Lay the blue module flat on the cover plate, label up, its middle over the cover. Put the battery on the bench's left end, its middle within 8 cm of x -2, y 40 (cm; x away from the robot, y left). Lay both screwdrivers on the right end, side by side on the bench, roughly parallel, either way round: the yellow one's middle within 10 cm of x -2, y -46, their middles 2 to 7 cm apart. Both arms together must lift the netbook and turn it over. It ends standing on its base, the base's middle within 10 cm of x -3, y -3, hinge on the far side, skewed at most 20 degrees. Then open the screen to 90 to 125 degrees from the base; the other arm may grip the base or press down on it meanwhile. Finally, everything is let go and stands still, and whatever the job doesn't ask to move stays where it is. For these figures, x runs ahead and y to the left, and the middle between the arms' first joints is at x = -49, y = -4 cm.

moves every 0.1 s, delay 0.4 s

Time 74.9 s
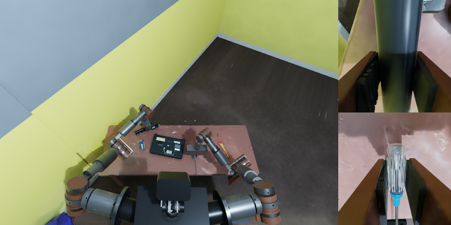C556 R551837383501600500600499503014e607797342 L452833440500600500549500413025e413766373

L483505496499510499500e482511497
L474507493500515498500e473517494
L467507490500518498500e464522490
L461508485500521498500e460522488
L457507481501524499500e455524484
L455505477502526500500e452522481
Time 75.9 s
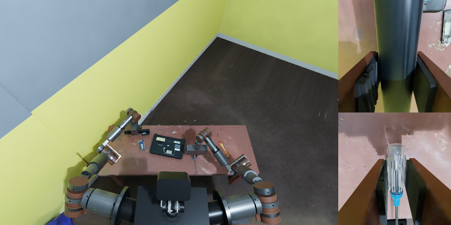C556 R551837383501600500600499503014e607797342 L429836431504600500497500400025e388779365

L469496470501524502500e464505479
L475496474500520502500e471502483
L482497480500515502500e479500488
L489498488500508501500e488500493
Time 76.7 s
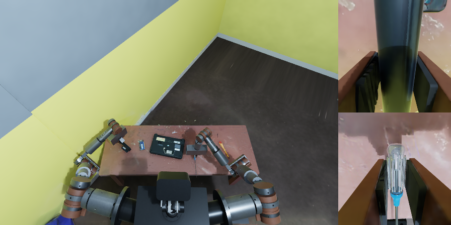C556 R551837383501600500600499503014e607797342 L403834409500600500435500424025e359785351

hold
R504502503500498500500e504499501
R517505512499495500500e514497505
R534507523499491499500e526493509
R548508532499488499500e536489512
R558506537499487499500e542485512
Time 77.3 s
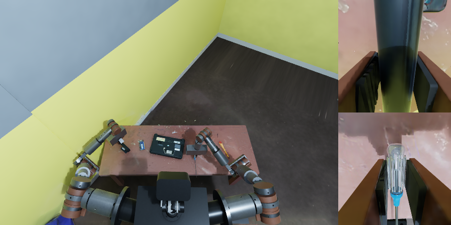C556 R551837383500600499600500504014e609796343 L403834409500600500434500425025e358785350

R563502539500488499500e544482512
R563498538501489500500e543481510
R558495533501490500500e538481507
R546494525501493500500e529484505
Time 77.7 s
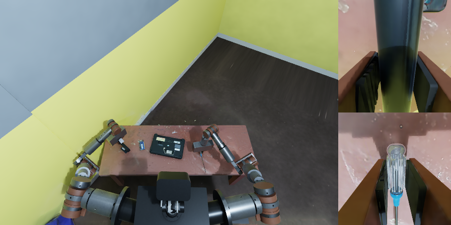C556 R570840395501600498597500523014e621792346 L403834409500600500434500425025e358785350

R528495515501496500500e518490502
R511498505e507496501
R502499501
hold
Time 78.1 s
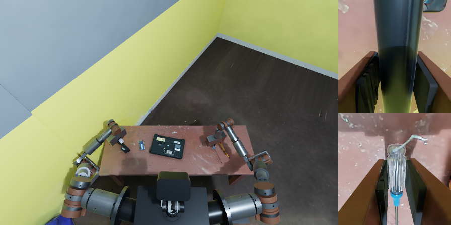C556 R593839409501600499593500538014e636786349 L403834409500600500434500425025e358785350

hold
hold
R500505500 L500505500
R500510500 L500509500
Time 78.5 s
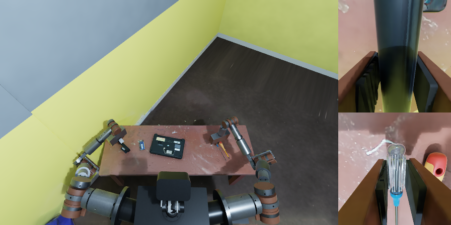C556 R596838411501600500592500539014e639784350 L403834409500600500434500425025e358785350

R501511499 L500511500
R501510499 L500511500
R500510499 L500510500
R500511499 L499510500
R500510500 L499509499
R500508500 L500508499
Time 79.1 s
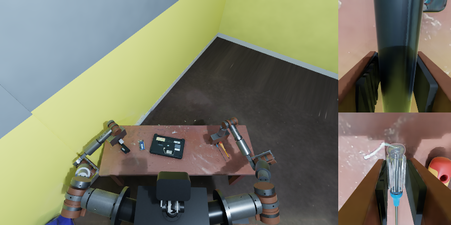C556 R596842411500600500592500539014e639785349 L402838409500600500435500424025e358786349

R499504500500500500514 L500505500499500501514
R500501500500500500512 L500501500500500501510
hold
hold
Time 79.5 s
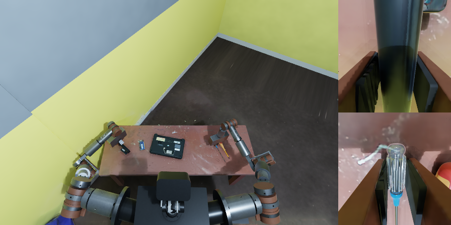C556 R596846411500600500592500539014e639786348 L401842409500600500435500424025e358787348

hold
hold
R500496500 L500495500
R500491500 L500490500
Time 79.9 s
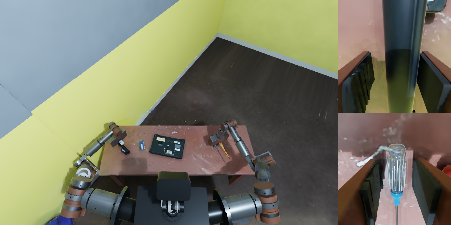C556 R596846411500600500592500539027e639786348 L402841409499600500434500425036e359787348

R500490500 L500489500
R500489500 L500488501
R500489500 L500488501500500499507
R500490501 L500488500500500499507
R500490501500500500524 L500488500500500500516
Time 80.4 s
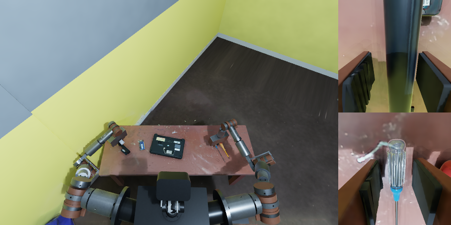C556 R596844410501600499592500539027e639786348 L403839409499600500434500425036e359786349

R500489501500500500524 L500488501500500500515
R500489501500500500527 L501488501500500500518
R500490500500500500522 L501488501500500500515
R500494500500500501505 L500493501
